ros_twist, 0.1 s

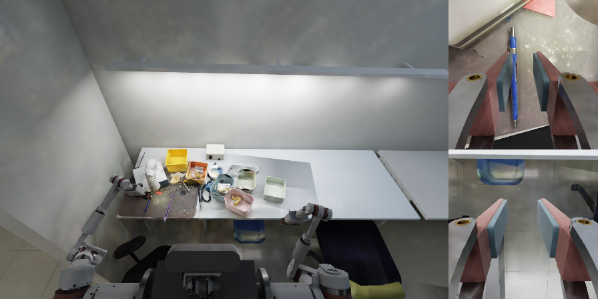R 398 -406 131, 24 1 -97, 2 -100 -1, 28. L 598 408 56, 24 -23 -94, -15 -97 20, 20. Camera -105 -30 1217, 70 -3 -72, -1 -100 3

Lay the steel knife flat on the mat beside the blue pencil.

right_twist: {linear: {x: 0.000, y: 0.000, z: 0.000}, angular: {x: 0.00, y: 0.00, z: 0.00}}
right_gripper: {position: 0.030}
left_twist: {linear: {x: 0.008, y: 0.002, z: 0.007}, angular: {x: -0.01, y: -0.02, z: -0.12}}
left_gripper: {position: 0.021}
